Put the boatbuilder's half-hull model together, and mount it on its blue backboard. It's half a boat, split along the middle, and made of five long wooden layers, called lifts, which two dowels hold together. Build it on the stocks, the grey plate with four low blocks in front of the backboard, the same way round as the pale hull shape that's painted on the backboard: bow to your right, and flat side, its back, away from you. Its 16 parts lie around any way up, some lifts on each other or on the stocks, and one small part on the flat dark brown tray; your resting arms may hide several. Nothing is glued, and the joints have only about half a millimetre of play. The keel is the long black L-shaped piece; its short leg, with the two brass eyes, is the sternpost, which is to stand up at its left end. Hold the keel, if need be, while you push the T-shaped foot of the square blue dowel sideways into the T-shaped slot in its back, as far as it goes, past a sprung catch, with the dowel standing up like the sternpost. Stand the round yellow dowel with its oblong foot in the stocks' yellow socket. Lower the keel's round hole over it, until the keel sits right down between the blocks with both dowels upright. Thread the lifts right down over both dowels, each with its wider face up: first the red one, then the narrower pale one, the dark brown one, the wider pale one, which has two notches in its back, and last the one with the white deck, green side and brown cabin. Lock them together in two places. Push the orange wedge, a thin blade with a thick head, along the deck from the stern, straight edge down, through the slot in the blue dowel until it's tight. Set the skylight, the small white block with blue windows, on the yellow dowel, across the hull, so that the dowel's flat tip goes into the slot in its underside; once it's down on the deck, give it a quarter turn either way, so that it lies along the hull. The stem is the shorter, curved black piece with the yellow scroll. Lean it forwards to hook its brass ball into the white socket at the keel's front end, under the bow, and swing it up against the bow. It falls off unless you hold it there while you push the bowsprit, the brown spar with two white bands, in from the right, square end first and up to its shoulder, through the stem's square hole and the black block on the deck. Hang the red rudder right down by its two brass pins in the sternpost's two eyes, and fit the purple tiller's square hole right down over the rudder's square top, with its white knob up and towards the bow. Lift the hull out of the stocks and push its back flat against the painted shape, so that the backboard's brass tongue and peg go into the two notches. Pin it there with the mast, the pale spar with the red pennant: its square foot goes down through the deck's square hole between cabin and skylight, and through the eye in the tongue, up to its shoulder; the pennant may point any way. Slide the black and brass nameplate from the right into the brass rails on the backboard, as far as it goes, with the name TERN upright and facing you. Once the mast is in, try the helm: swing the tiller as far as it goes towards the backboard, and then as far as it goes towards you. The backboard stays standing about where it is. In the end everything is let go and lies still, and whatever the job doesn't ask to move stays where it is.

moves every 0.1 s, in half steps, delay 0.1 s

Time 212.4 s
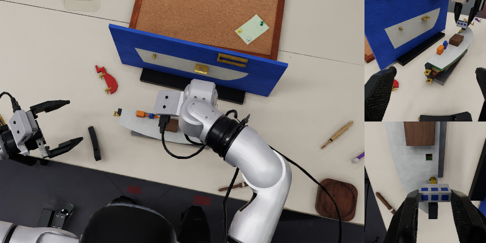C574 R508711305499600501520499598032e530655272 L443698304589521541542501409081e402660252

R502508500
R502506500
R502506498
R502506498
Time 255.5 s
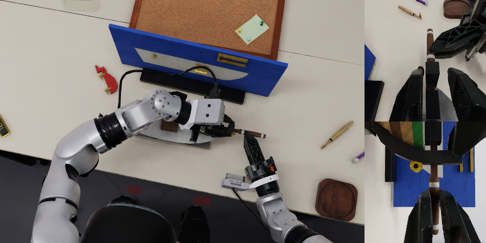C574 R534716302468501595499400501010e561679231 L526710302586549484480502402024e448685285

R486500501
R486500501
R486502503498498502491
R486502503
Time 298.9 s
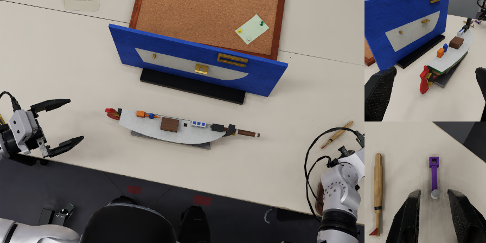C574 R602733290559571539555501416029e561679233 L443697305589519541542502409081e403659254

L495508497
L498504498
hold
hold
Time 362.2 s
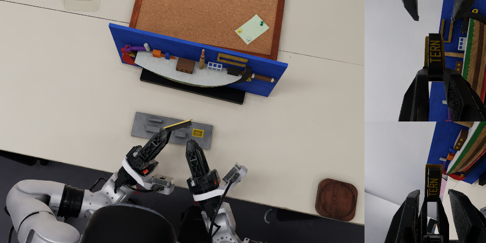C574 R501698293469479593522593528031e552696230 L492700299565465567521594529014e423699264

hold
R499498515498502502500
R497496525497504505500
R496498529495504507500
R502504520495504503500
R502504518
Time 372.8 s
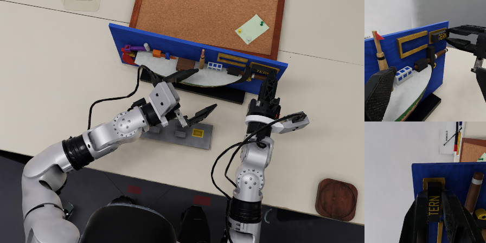C574 R545693329526501597499600499015e529710241 L511693321589501546546501411081e430693276

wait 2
R498498500
R496498501
R494498501
R492496502
R492496502e483502506
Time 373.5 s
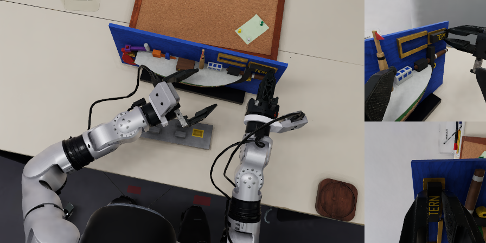C574 R544694330525501597499600499015e528710241 L511693321589501546546501411081e430693276

R495496503e481504506
R495496503
R497498503
R490500502502500498490
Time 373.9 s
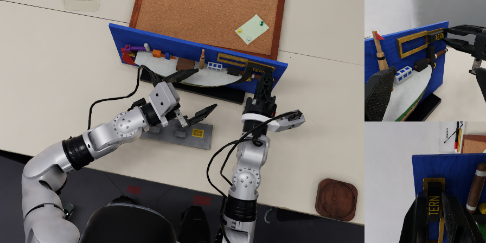C574 R542693330526501597498600499015e526710242 L511693321589501546546501411081e430693276

R489500504
R485500505502498498490
R481500506
R500500500500500500490
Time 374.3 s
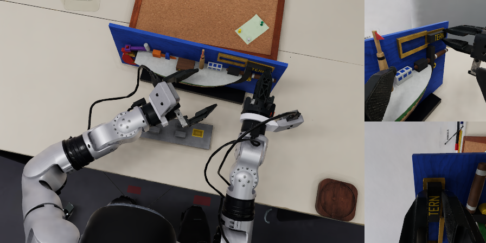C574 R542693330527500596499600500015e525711242 L511693321589501546546501411081e430693276

R500500500
R506500499
hold
hold
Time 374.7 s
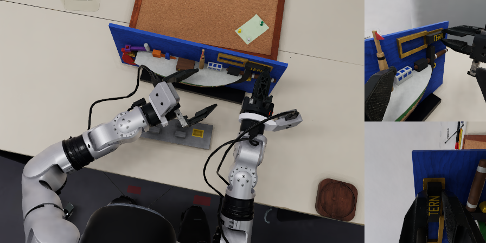C574 R541693330526500596500600500015e525711242 L511693321589501546546501411081e430693276

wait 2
R498500500
R494500501500498500490
R490500502
R486500503
R486500503
R485500505
R485500505
R489500504
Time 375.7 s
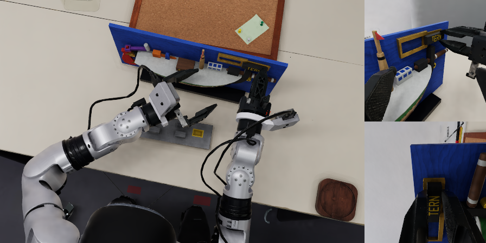C574 R540693331526500597499600500015e524711242 L511693321589501546546501411081e430693276

R492500502
R496500501
R496500501
R496500501
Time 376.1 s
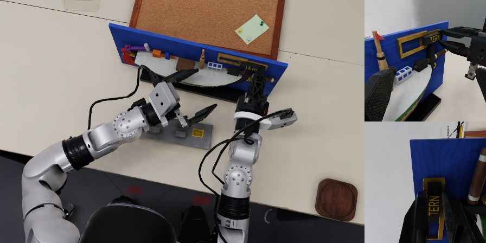C574 R539693331526500597499600500015e523711243 L511693321589501546546501411081e430693276

R496500501
hold
R496500501500498500514
R498500500500498500507
hold
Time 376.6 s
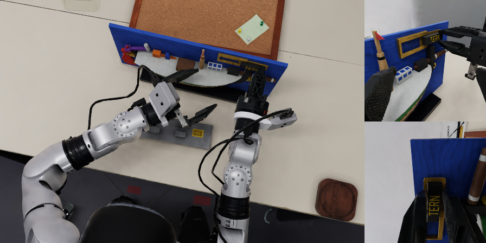C574 R539693331526500597499600500020e523711243 L511693321589501546546501411081e430693276

hold
hold
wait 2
R510500498
R517500494
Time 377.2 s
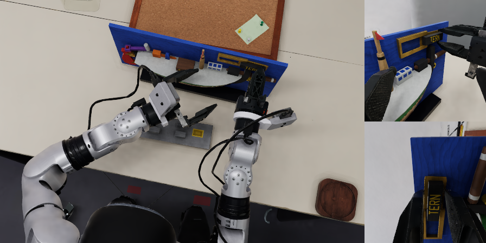C574 R538693331525500597500600500022e523711242 L511693321589501546546501411081e430693276

R521500493
R521500491
R519500494
R519500492
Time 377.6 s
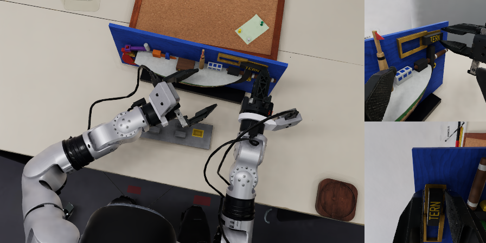C574 R541693331525500597500600500022e525710242 L511693321589501546546501411081e430693276

R519502494
R515502495500502502478
R512500497500502500478
R508504498500500500491
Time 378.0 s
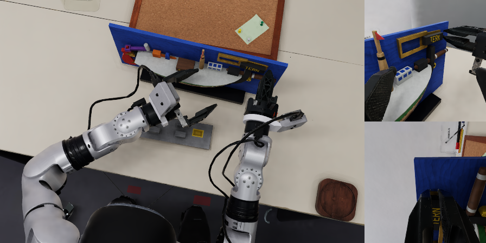C574 R543693330525500597500600500004e526710241 L511693321589501546546501411081e430693276

R504504501e484502503
R504504501e482502504
R506504499
R508500498
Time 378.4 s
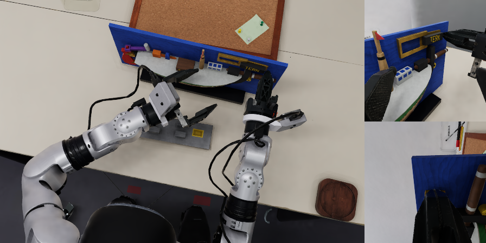C574 R543693330524499597499600501000e525711242 L511693321589501546546501411081e430693276

hold
hold
R496500501
R490500502
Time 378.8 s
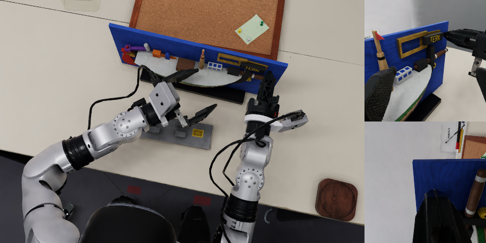C574 R544693330525500597500600501000e525711242 L511693321589501546546501411081e430693276

R486500503
R484498503
R482496504
R484496503
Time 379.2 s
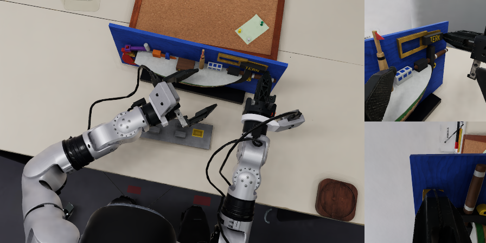C574 R542694330525500597500600500000e523711242 L511693321589501546546501411081e430693276

R481496506
R479498507
R478498505
R482500504
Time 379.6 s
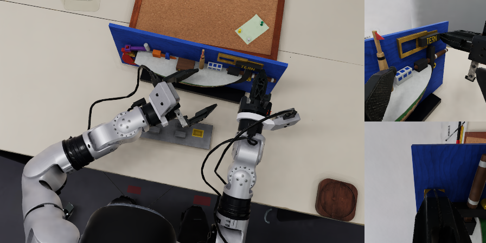C574 R540693331525500597500600501000e522711243 L511693321589501546546501411081e430693276

R482500504
R482500504
R481500506
R481500506
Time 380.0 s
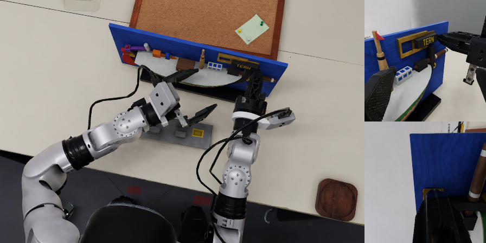C574 R537693331525500597500600501000e520711243 L511693321589501546546501411081e430693276

R481500506
R480500504
R478500505
R480500504
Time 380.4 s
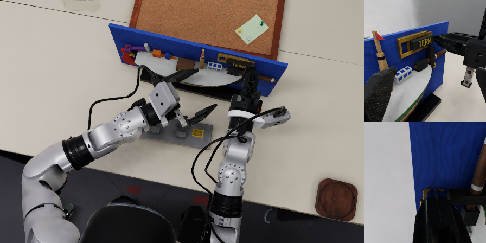C574 R535693332525500597500600500000e519711244 L511693321589501546546501411081e430693276

R483500506
R487500505
R484500503
R484498503
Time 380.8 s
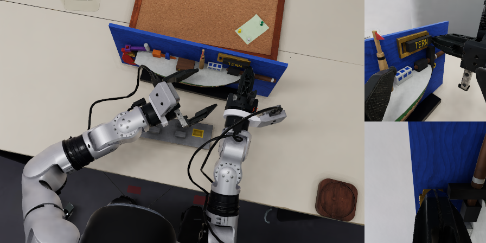C574 R533693333525500597500600500000e518711244 L511693321589501546546501411081e430693276

R484498503
R486498503
R488500503
R490500502
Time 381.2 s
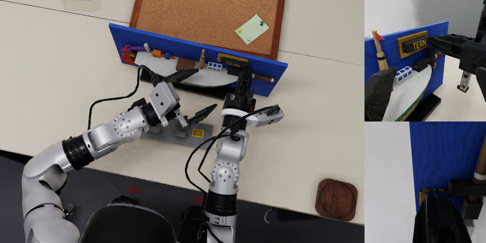C574 R532693333526500597500600500000e517711244 L511693321589501546546501411081e430693276

R490500502
R492498502
R492498502
R492498502
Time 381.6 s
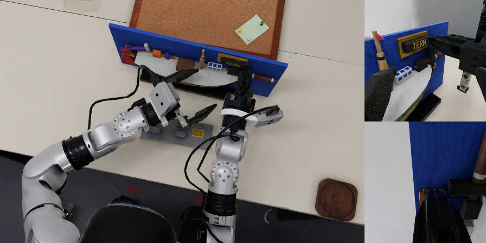C574 R532693333526500597500600500000e517711244 L511693321589501546546501411081e430693276

R492500502
R494500501
R494500501
R494500501
R494500501
R494500501
R500500500
R504500499
R501500487
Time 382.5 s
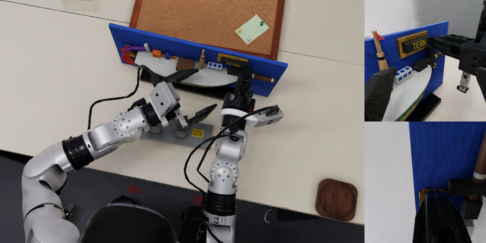C574 R532693333526500596500600500000e517711244 L511693321589501546546501411081e430693276

R501500475
R499498467500500502530
R504498469501504504530
R508498472501506504521
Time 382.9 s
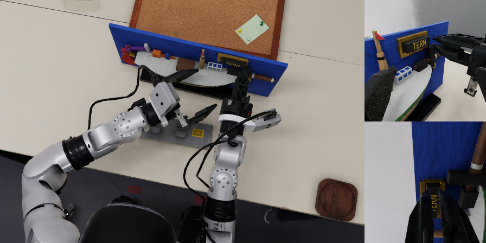C574 R530693330523499597501600500017e516712241 L511693321589501546546501411081e430693276

R509500476498506502500
R514502479498506500500
R514504481498506500500
R514504479498506500500
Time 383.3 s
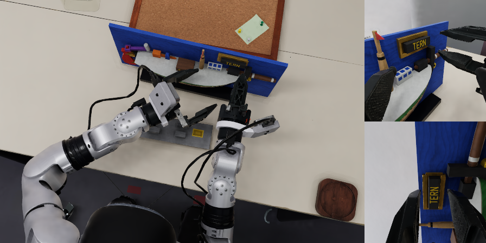C574 R529693326523499597500600501029e515712238 L511693321589501546546501411081e430693276

R511504477500506500500
R512504481500506500500
R514502489500506500500
R517500492500506500500
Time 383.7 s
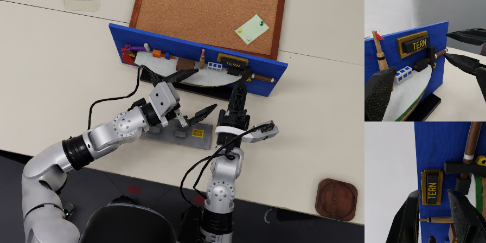C574 R528693324523499597500600501029e515713236 L511693321589501546546501411081e430693276

R517504492498508500500
R517504494498508500500
R517506494498506500500
R515504495
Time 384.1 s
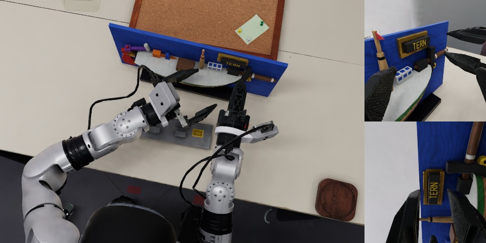C574 R528693324523499597500600501029e515713236 L511693321589501546546501411081e430693276

R511504496
R506502499
hold
hold
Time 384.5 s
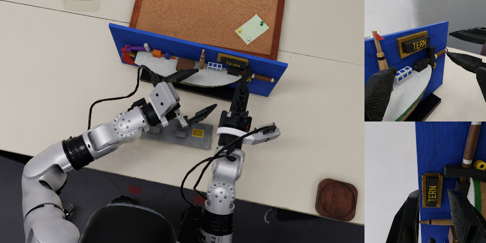C574 R530693323525500597500600500029e515713236 L511693321589501546546501411081e430693276

hold
hold
R502502491502496489540 L488502509494492501460
R507504484504492479540 L476502520488484503460
R509502474507486464538 L459502529480476504460
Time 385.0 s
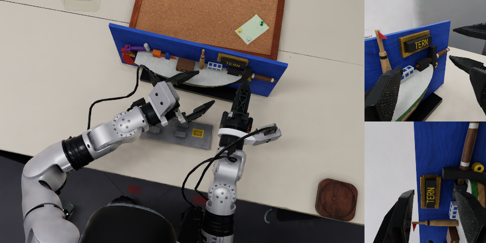C574 R531694322524499597503600500053e517713234 L510693322588502548548501412058e430693276

R506498470511482457519 L452506535475470505472
R507500458512474442507 L433508539467460507484
R509502445514466434500 L417510542461450508495
R513500438513462426500 L401510542461444510500
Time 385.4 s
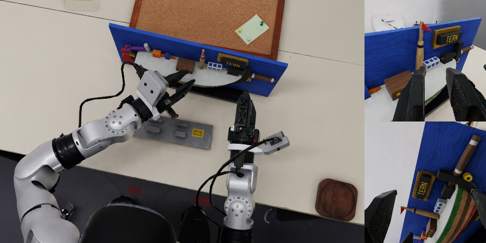C574 R532696316510490599533594506081e527712225 L501694329576513564565491425020e426691276

R515498435513462426500 L397514534462442512500
R521496436513462426500 L402514531466448511500
R525500435510464422500 L409514525470454511500
R529502436508462423500 L431510521479464507500
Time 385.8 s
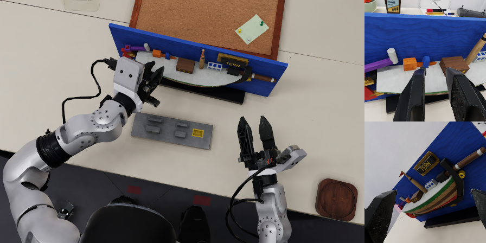C574 R534697304479486597567570525081e541705213 L484696335549533580587483454020e423688276

R531502434508462423500 L446508518485474505500
R533504436506462423500 L470506511493484504500
R537500435508462421500 L481502508497492503500
R537496443507466429500 L491502504
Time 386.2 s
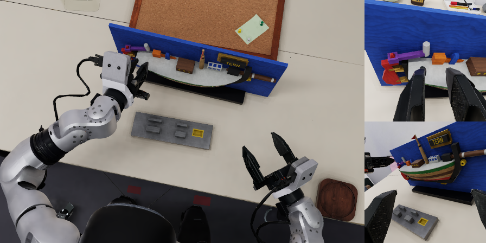C574 R537700292451499587581535547081e550694207 L476697337537541583593482467020e422686276

R536496449505470436500 L495502503
R531494465504480452500 L493502504
R528492476504486462500 L493502504
R520492490506494478500 L495500503
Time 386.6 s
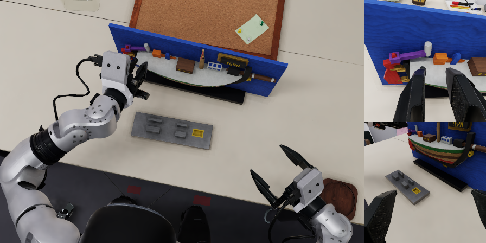C574 R540701284437516576578507562081e554686205 L476697337537541583593483468020e422686276

R518492496503500487500 L497502503
R516492499503504493500
R516492501503504495500
R515492501503504495500
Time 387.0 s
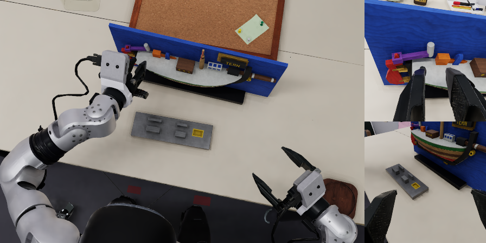C574 R541701283436519575576503564081e554685205 L476697338536541584593483469020e422686276

R513492501
R511492502
R508496500
R504498499
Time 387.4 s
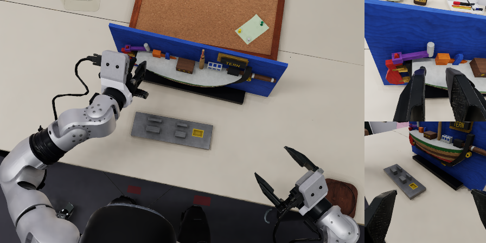C574 R542700283437519576577501564081e554685205 L476697338536541584593483469020e422686276

hold
hold
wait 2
L504502511498490500500
L507504525498478500500
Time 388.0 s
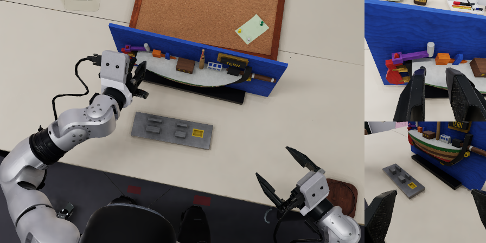C574 R543700283438519576578500563081e554685205 L476697338535542584594483469020e422686276

L511508532496472501500
L507510533498472500500
L501508524498480502500
L500508520500486502500
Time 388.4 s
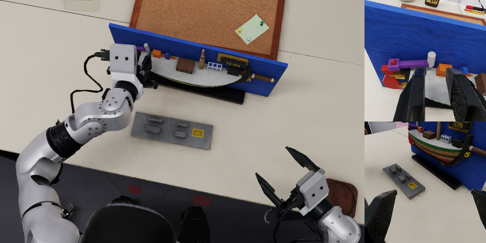C574 R543700283438519576577500563081e554685205 L478698343524543587597482482020e429687280

L502506518500492502500
L506506517
L505504515
L505504515
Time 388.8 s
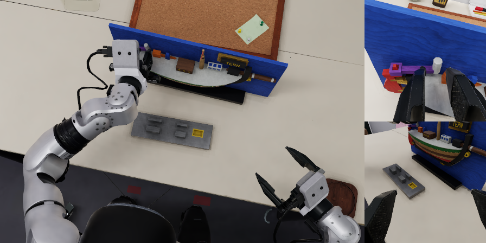C574 R543700283438519576577500563081e554685205 L477699346519545588598482488020e432687281

L506502511
L505500505
L506496501
L508496500
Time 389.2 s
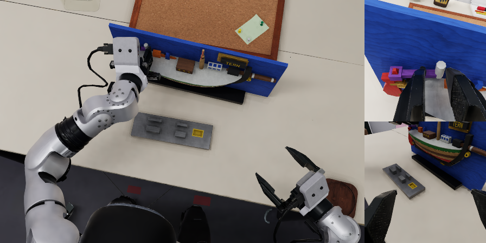C574 R543700283438519576577500563081e554685205 L477700347518545587598483488020e433687281

L506496501
L506496501504500499480
L504496499502500500480
L502498500502500500492
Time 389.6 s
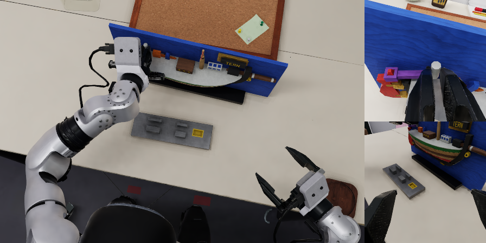C574 R543700283438519576577500563081e554685205 L478700347519544588598482487008e433687281

L502498500500500500493
L502498500500500500493
L502500500
L502504500
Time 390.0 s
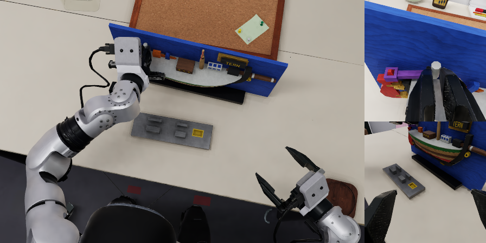C574 R543700283438519576577500563081e554685205 L478700347519544588598482488007e433687281

L502506500
L500506500
L500506500
L500506500
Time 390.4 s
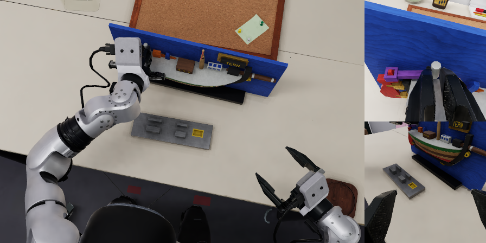C574 R543700283438519576577500563081e554685205 L478700347518543588598483488007e433687281

L500506500
L500506500
L500506500
L500506500
L500506500
L500506500
L500506498500506498493
L501506496502510500493
L499506496500506500493
L500506498498498500493
L498506500498494500493
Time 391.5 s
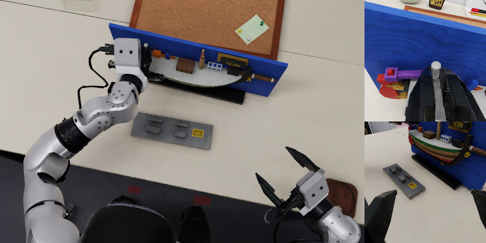C574 R543700283438519576577500563081e554685205 L478700347521542588597482485007e432687281

L500506502496492501493
L499506504496492501493
L497506505496490501493
L499506504496492499493
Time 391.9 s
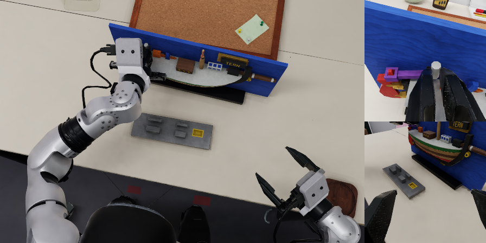C574 R543700283438519576577500563081e554685205 L479700347518543588598483489007e434688281

L499506504496490499493
L499506506496490499493
L497506507496490499493
L498508502500500498493
